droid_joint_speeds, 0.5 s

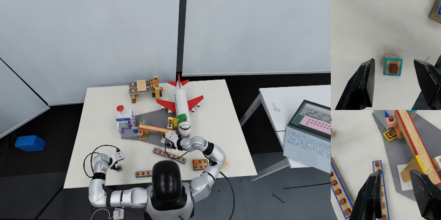R joints -74 -57 28 -21 107 72 -23, 288 -18 196, 43 62 -66, 83 -55 2, 36. L joints -8 91 -9 2 -24 17 -72, 216 290 70, 6 -34 -94, -93 -35 7, 51. Camera -83 6 1153, 52 -3 -85, -9 -100 -2

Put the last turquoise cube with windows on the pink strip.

[0.00, -0.01, 0.01, 0.00, 0.00, -0.02, 0.01, 0.55, 0.25, -0.01, 0.02, 0.40, -0.16, -0.65, -0.04, 0.36]
